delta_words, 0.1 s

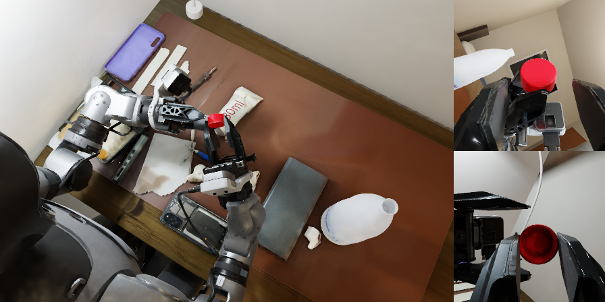R -12 542 228, -30 -45 84, 90 -43 8, 29. L -29 548 238, 89 -36 -28, -41 -90 -13, 53. Camera 755, 1 95 32, 100 -1 0

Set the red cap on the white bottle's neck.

R right 0 close 29 L right 8 up 3 tipaway 0 close 1
